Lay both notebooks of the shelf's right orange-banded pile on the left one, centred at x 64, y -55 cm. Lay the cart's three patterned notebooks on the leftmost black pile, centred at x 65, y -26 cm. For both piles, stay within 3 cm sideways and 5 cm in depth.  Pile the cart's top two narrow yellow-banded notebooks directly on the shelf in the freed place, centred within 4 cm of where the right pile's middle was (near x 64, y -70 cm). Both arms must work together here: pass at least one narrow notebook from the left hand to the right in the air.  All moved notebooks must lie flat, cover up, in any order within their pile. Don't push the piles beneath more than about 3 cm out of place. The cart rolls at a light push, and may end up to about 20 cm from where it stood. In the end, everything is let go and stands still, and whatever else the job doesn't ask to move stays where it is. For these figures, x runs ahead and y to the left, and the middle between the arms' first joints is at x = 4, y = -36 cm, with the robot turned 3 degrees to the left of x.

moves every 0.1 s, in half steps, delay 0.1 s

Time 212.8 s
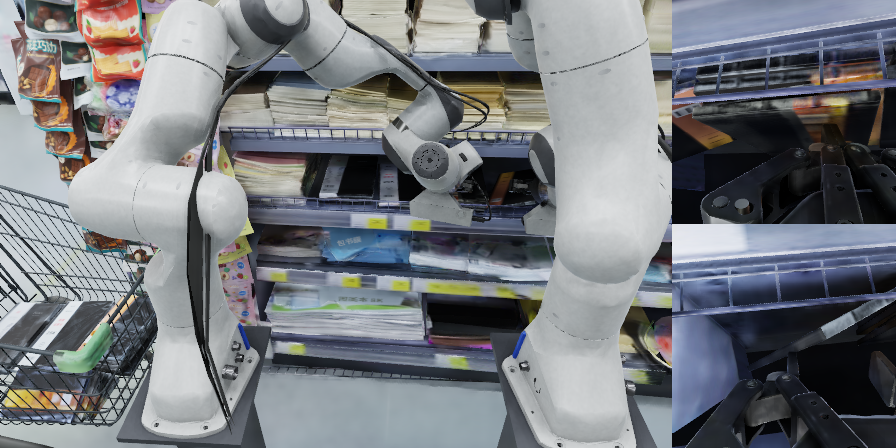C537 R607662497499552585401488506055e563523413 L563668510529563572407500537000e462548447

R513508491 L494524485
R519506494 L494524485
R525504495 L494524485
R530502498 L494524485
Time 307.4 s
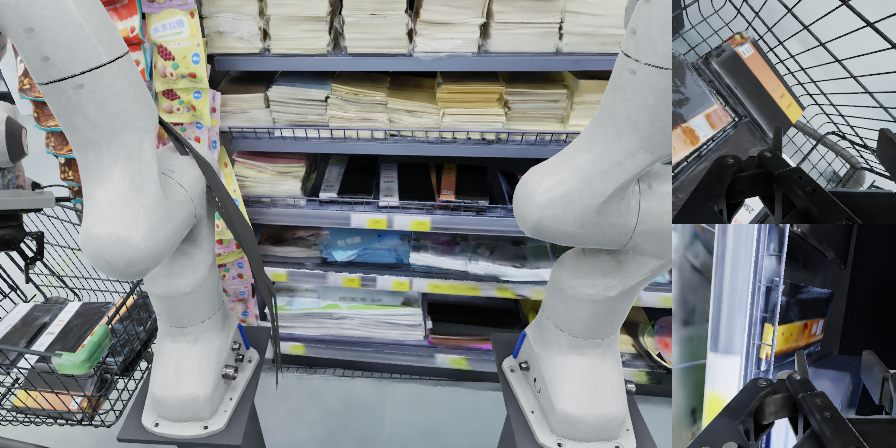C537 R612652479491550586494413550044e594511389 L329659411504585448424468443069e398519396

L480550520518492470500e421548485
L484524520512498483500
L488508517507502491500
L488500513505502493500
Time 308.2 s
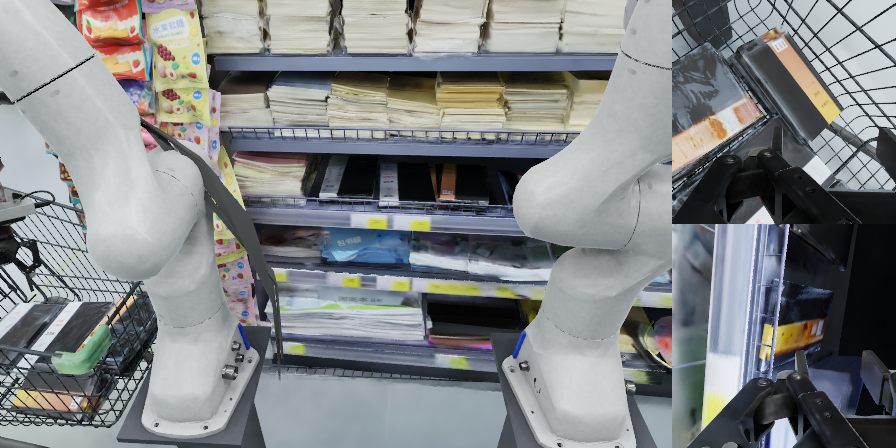C537 R612652479491550586494413550044e594511389 L327666414520587455424485437069e386526394

L496506500
L500504502
hold
hold
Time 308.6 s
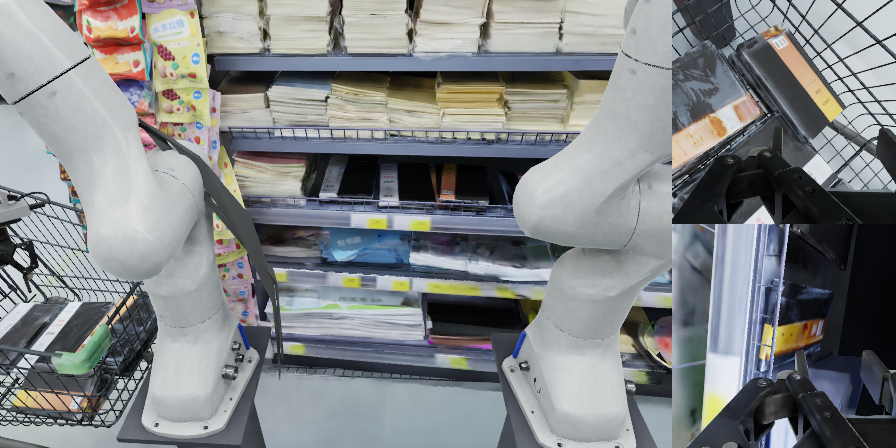C537 R612652479491550586494413550044e594511389 L326668414521587456424487437069e384527393

hold
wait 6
L499528492504506504500
L498556486507514509500
L498574482509518511500
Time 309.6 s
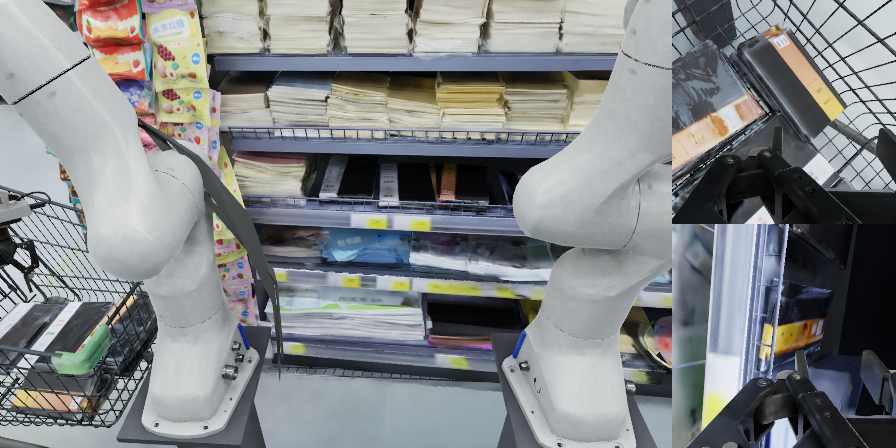C537 R612652479491550586494413550044e594511389 L326668414521588456423487438069e384527393

L499596478511522511500
L499608476513522512500
L498602480513520512500
L500604482512520514500
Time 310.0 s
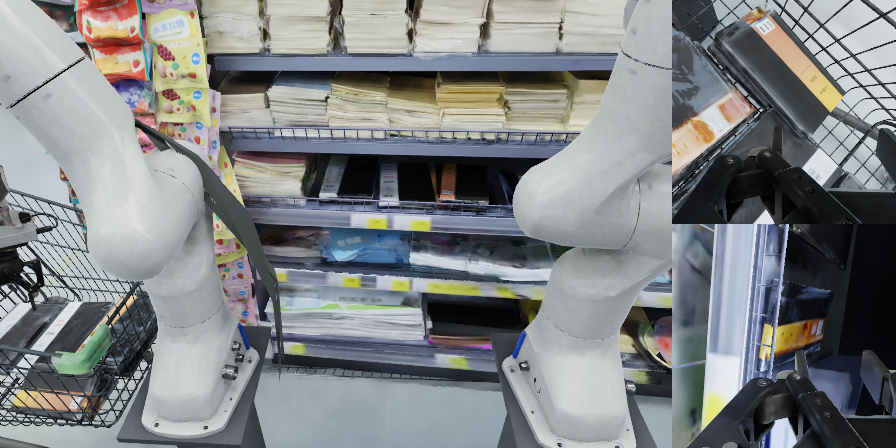C537 R612652479491550586494413550044e594511389 L325679411512590458417486446069e381530392

L502600486512520514500
L503594488512518514500
L504572496511512509500
L506562499509510509500
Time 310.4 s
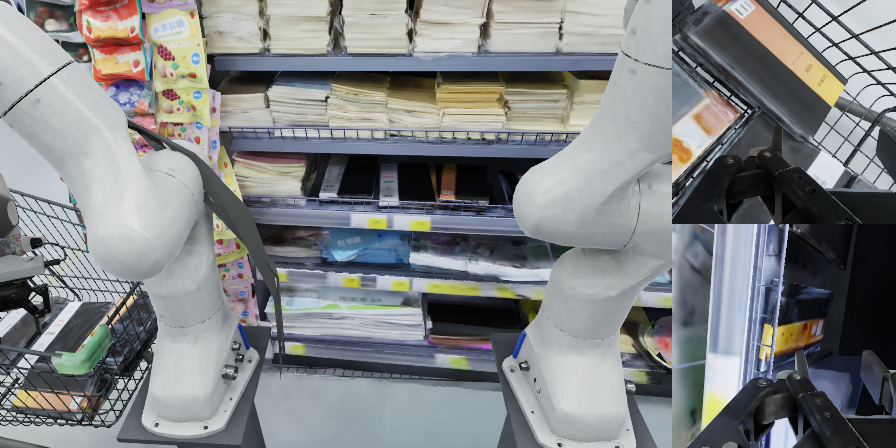C537 R612652479491550586494413550044e594511389 L324690408504592461413484453069e376534391

L504552502509510509500
L504548504509510509500
L505546505507508507500
L507542505507508507500
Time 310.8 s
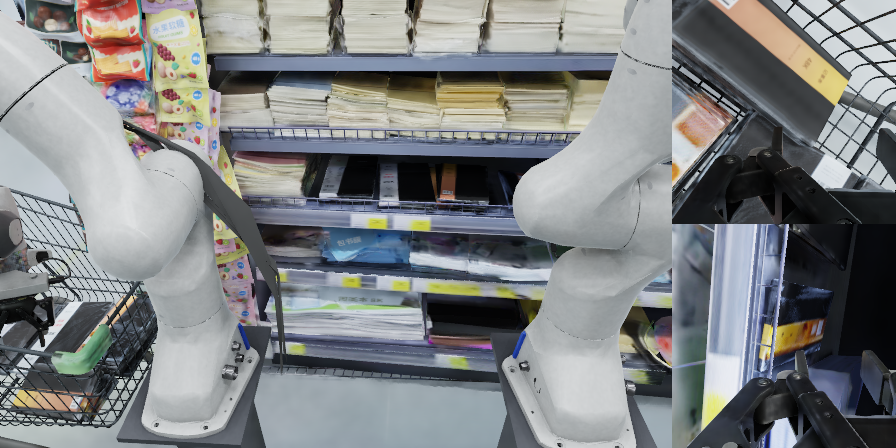C537 R612652479491550586494413550044e594511389 L324698406499593464411483457069e372538391

L507538505507506507500
L507534507507506507500
L507534507507506505500
L507532507507506505500
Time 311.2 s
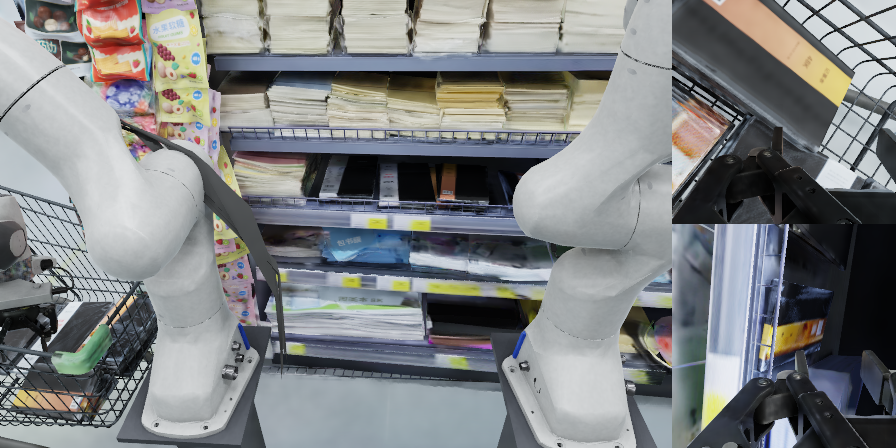C537 R612652479491550586494413550044e594511389 L324702405496594466410482460069e370540391

L507528509505504505500
L507524511505502505500
L505518513506502503500
L505516513506502503500
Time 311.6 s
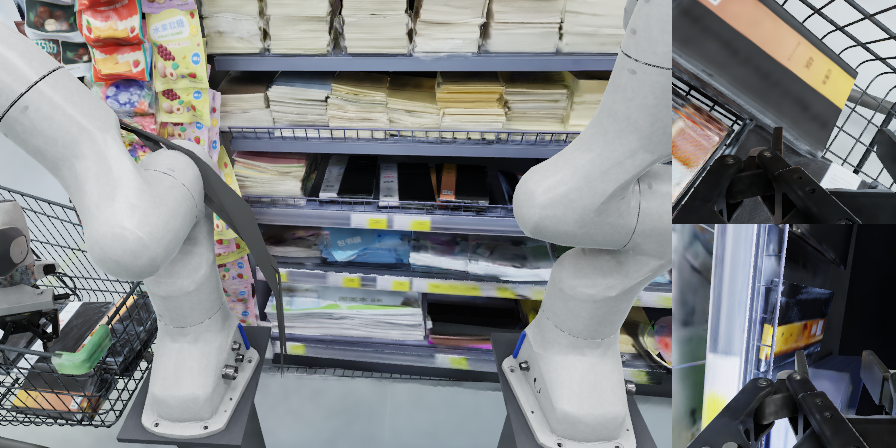C537 R612652479491550586494413550044e594511389 L324704405495594466410481461069e369541392

L503514512
L503514512
L505514509
L505510507
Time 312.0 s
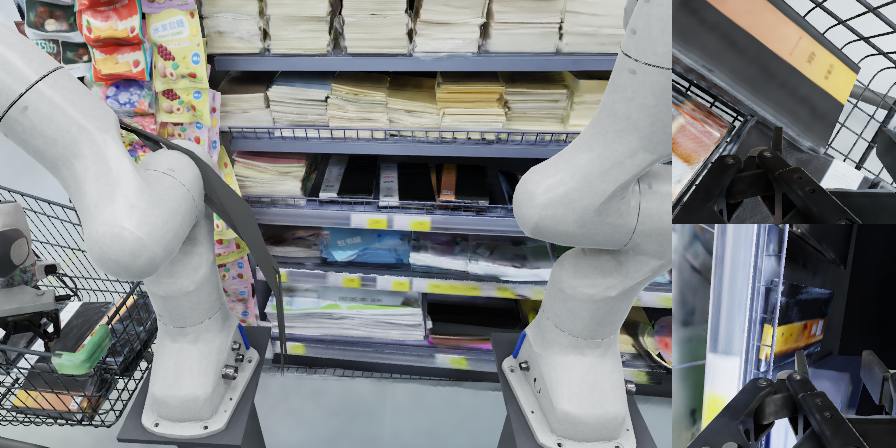C537 R612652479491550586494413550044e594511389 L324705406494594468410481461069e369542392

L502506502
hold
hold
L496498500
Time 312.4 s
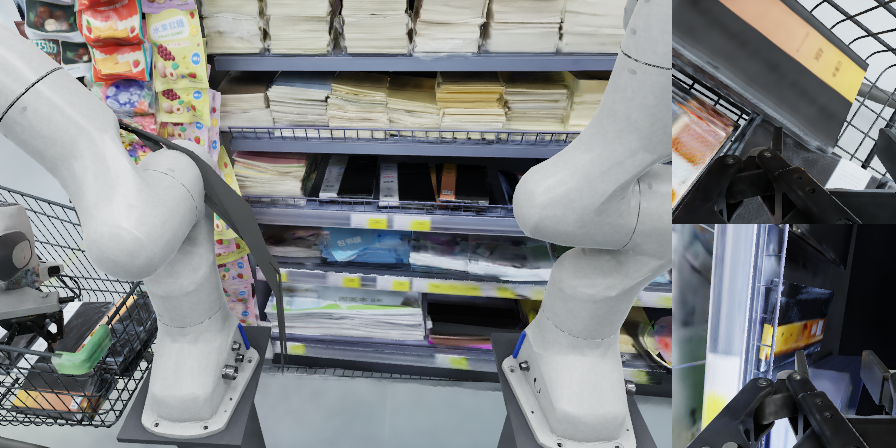C537 R612652479491550586494413550044e594511389 L325706406494595469410482461069e369543393

hold
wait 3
L501506492
L500516484
L500516484
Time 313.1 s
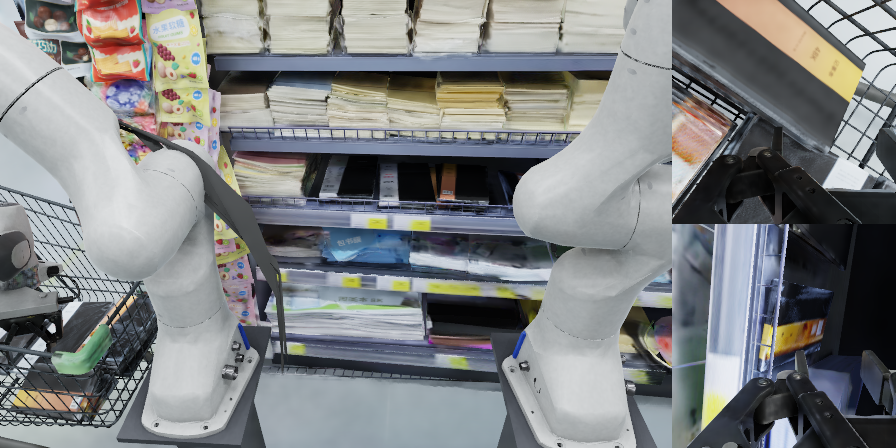C537 R612652479491550586494413550044e594511389 L324706406494595469410481462069e368543392

L500520486
L499522488
L499518494
L500518498
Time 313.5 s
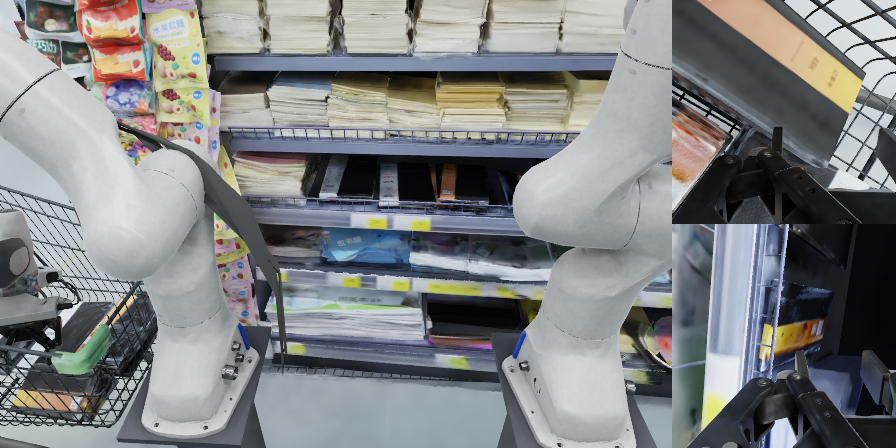C537 R612652479491550586494413550044e594511389 L325708403494595468410481462069e367544392

L500518502
L500520502
L500520504
L502522502
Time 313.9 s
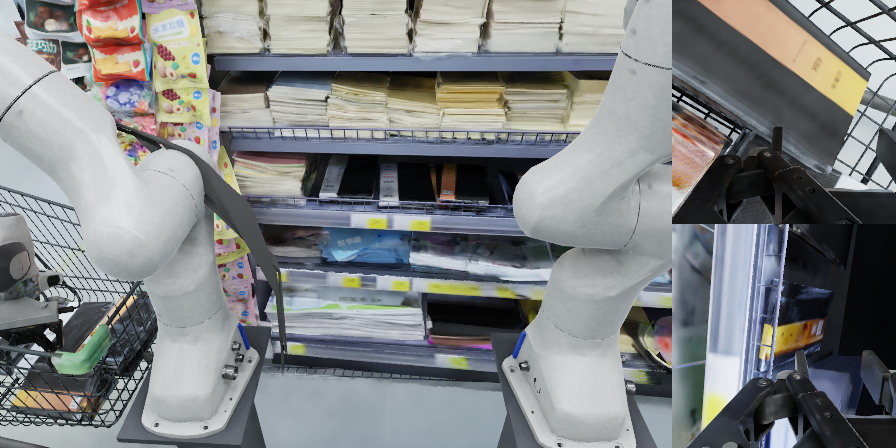C537 R612652479491550586494413550044e594511389 L325710403494595468410481462069e366545392

L502528502
L502528502
L502528502
L502528502
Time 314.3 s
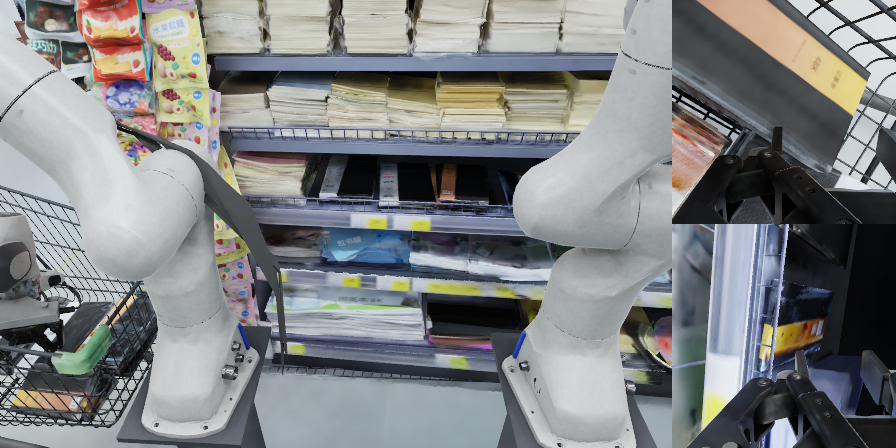C537 R612652479491550586494413550044e594511389 L325710403493594468409481462069e366545393

L502528502
L502528502
L502528502
L502528502
L502528502
L502528502
L502528502
L502528502
L502528502
L502528502
L502512504
L500498504
L502496514
L503494525
L506502531
L508508531
L510512521
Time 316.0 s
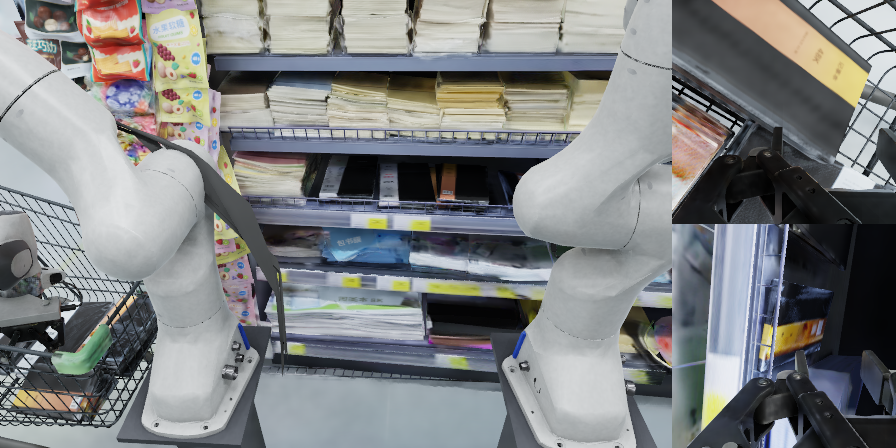C537 R612652479491550586494413550044e594511389 L325710405493595469409480462069e367546393

L509516513
L504516500
L501514490
L499510490
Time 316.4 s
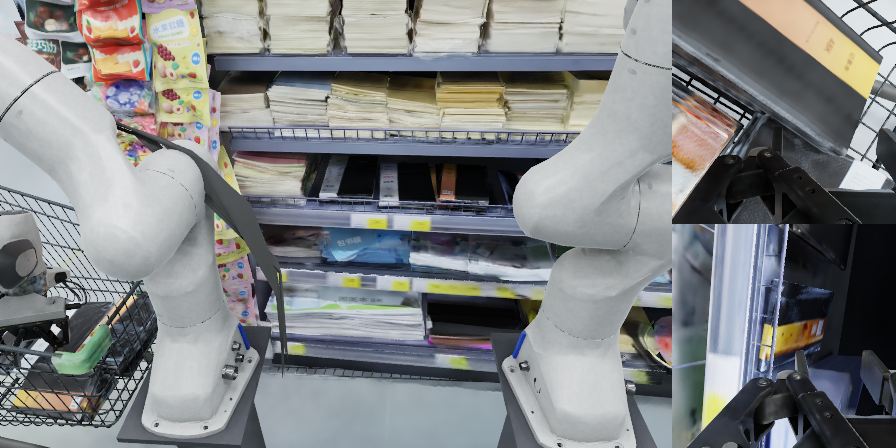C537 R612652479491550586495413550044e594511389 L325711407493595469409481462069e366547395

L498508486
L496506485
L498506486
L498508484
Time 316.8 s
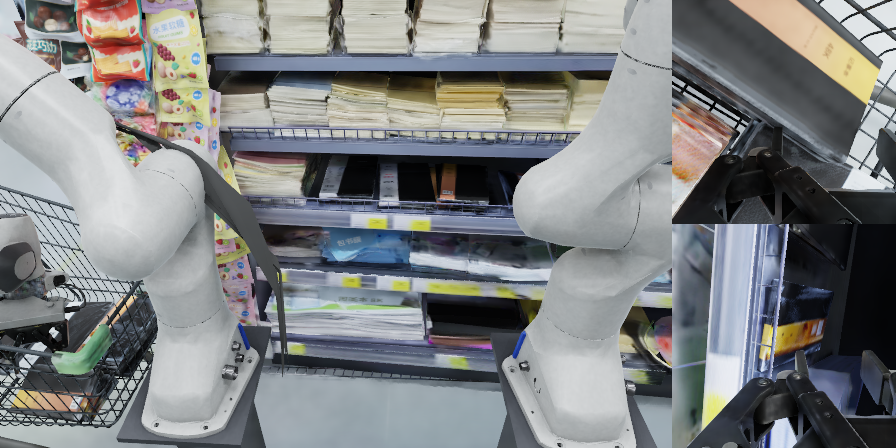C537 R612652479491550586495413550044e594511389 L325712405493595468410481462069e365547394

L498508482
L498508484
L497508490
L499506494
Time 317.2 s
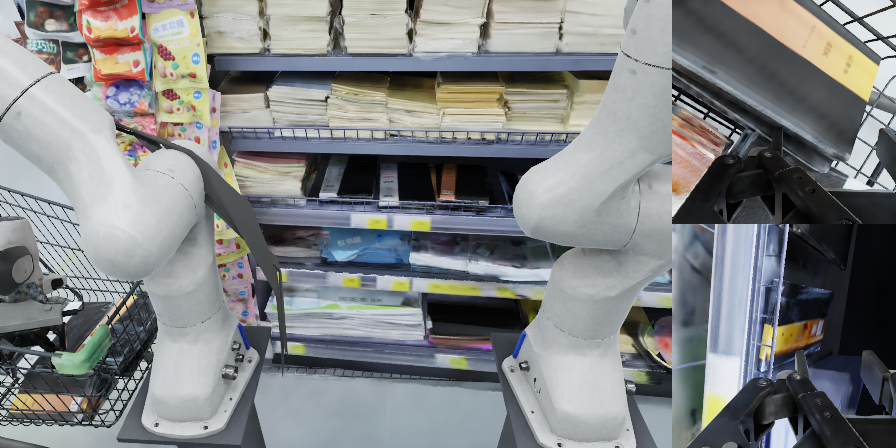C537 R612652479491550586495413550044e594511389 L325713403493594468410480462069e365548394

L498506496
L500504498
L500504498
hold
hold
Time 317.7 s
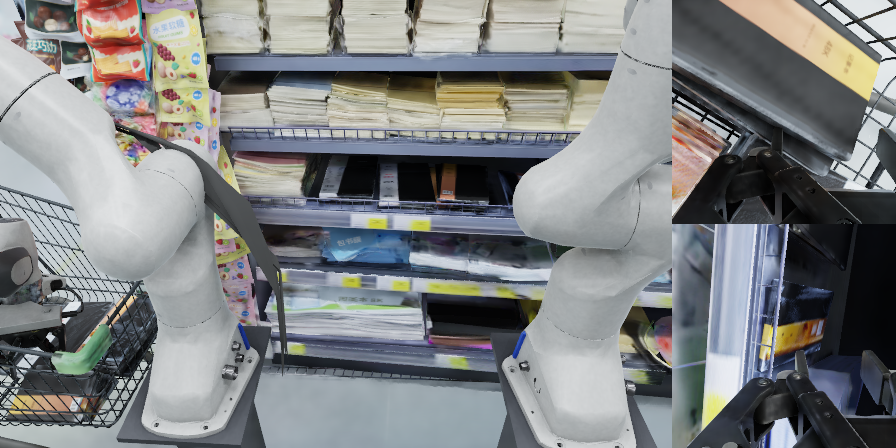C537 R612652479491550586495413550044e594511389 L325713403493595468410481461069e365548394

hold
hold
hold
hold
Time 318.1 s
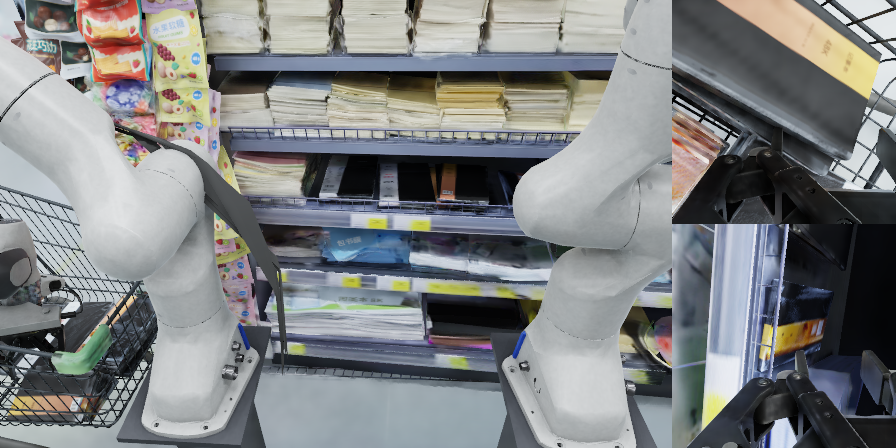C537 R612652479491550586495413550044e594511389 L324713403494595469410481461069e365548393

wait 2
L500504496
L499504488
L499504488
L499504488
L501504490
L501504492
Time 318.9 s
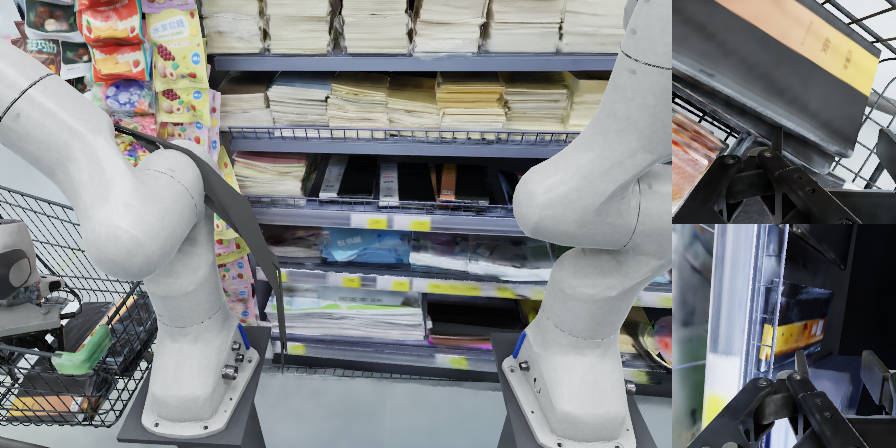C537 R612652479491550586495413550044e594511389 L324713402494595469410481461069e365548392

L501504492
L501504492
L501504492
L501504492
L501504492
L501504492
L501504492
L501504492
L501504492
L501504492
L501506488
L500508482
L500508482
L500506482
L500506482
L500506482
L500506482
L500506482
L500506482
L500506482
L500506482
L500506482
L500506482
L500506482
L500506482
L500506482
L500504480496494498500
L501502478496492498500
L501498476496488496500
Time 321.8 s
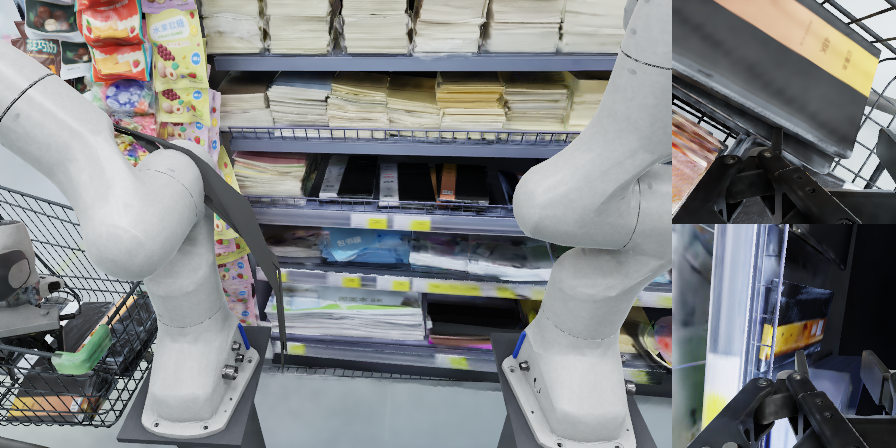C537 R612652479491550586495413550044e594511389 L324714402494595470410482461069e365548392

L503494474495486495500
L504490470489476491494
L506486468484466486494
L506484468476460481488
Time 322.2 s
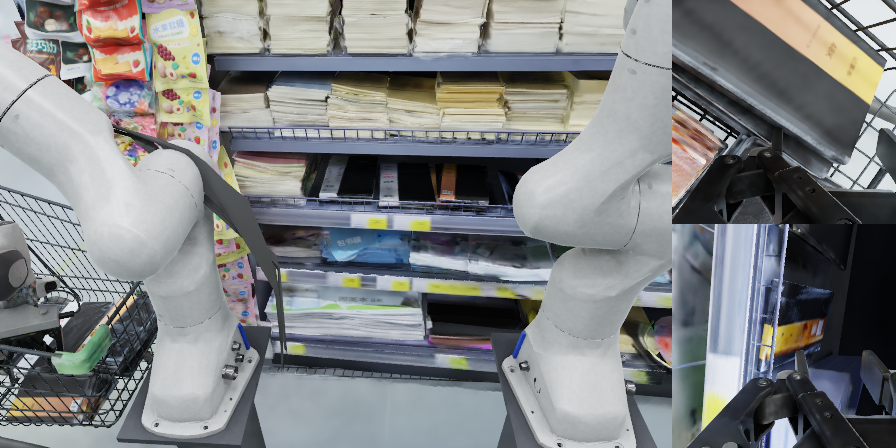C537 R612652479491550586495413550044e594511389 L325713401498595469413484454067e364549391

L502482468472458479493
L504482470469458476491
L500482468467460476500
L500482470467460474495
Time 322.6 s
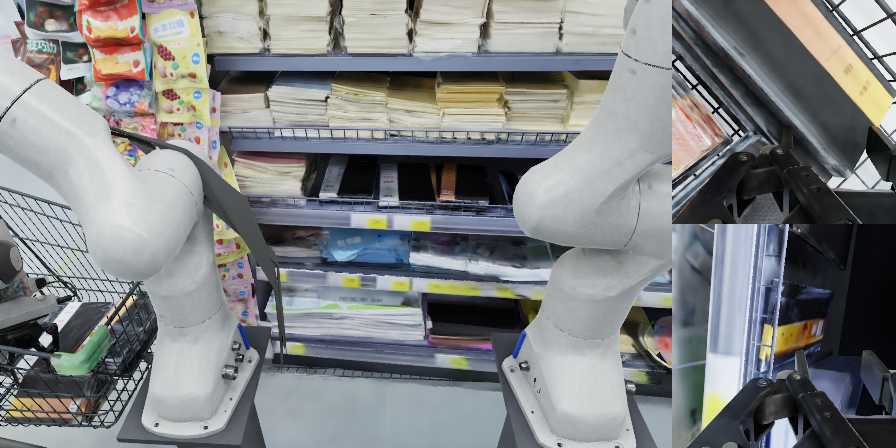C537 R612652479491550586495413550044e594511389 L327713400515591460423486438055e363551391

L500482470465460474500
L499484472465460474500
L499484472463462473500
L501484476463460475500
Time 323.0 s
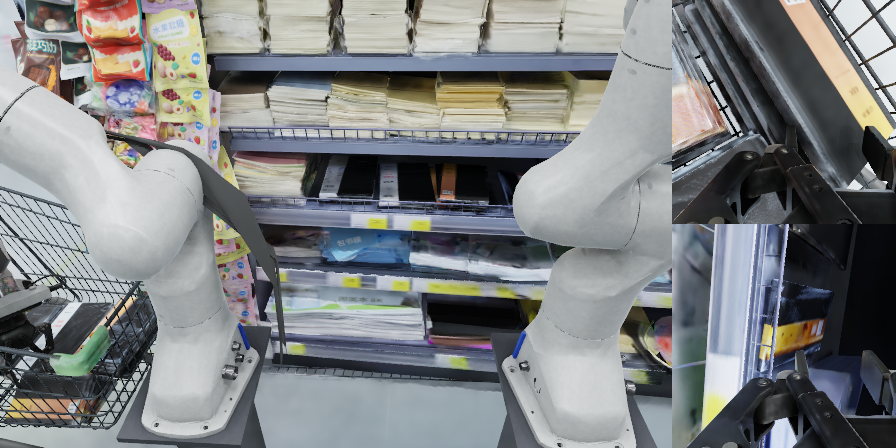C537 R612652479491550586495413550044e594511389 L328712398535582454435486426052e360558392

L501484478460460477500
L500484480460458483500
L502482482459456485500
L500480482461456491500
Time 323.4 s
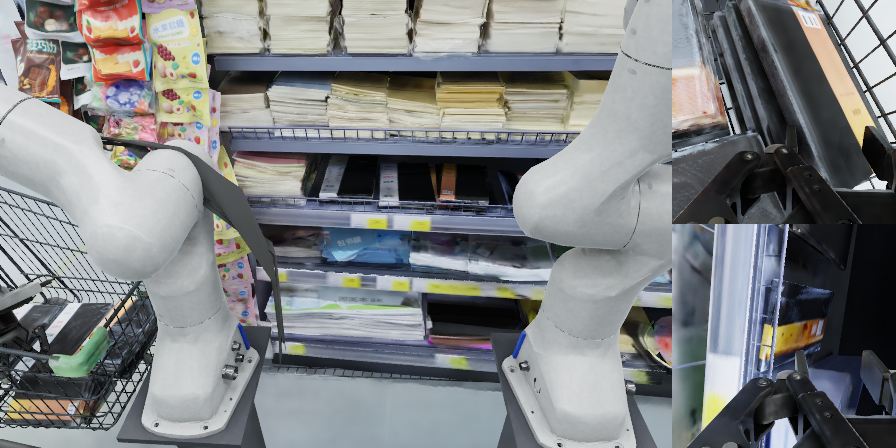C537 R612652479491550586495413550044e594511389 L329711396551571452447482417052e357566394

L500478482462456498500
L500476484465458504500
L500474484465460508500
L496472483473472507500
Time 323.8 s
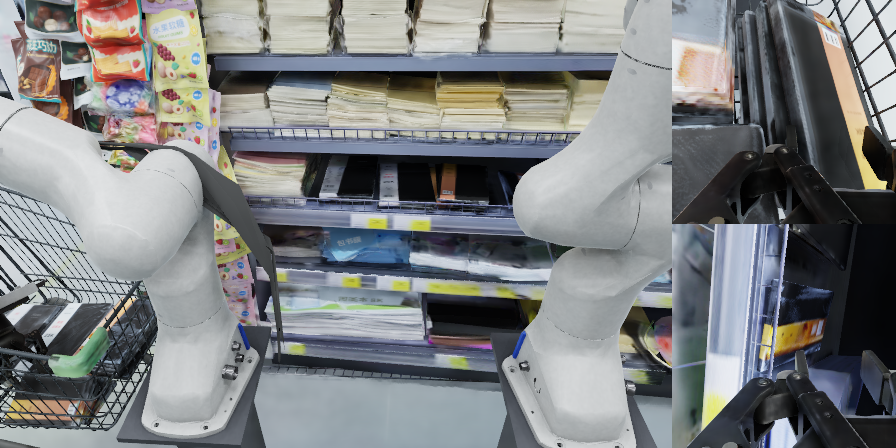C537 R612652479491550586495413550044e594511389 L330711396564563456465473410052e355574395

L494474483479484506500
L492474485484492502500
L492476485486496502500
L491476487486498502500
